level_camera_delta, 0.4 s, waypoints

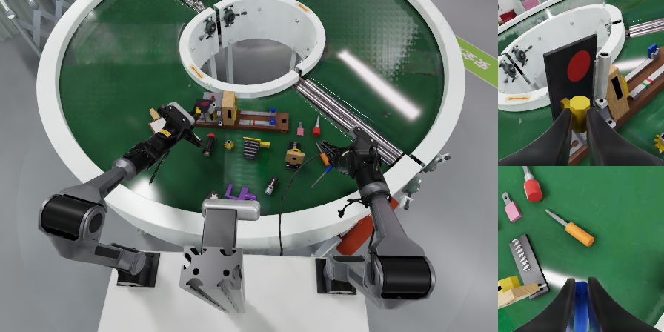R 268 779 436, 2 86 50, 77 30 -56, 11. L -161 733 566, 47 31 83, 75 35 -56, 13. Camera 921, 1 88 47, 100 -1 0

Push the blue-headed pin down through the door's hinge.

R481447502536467477489 L508577515500527484487
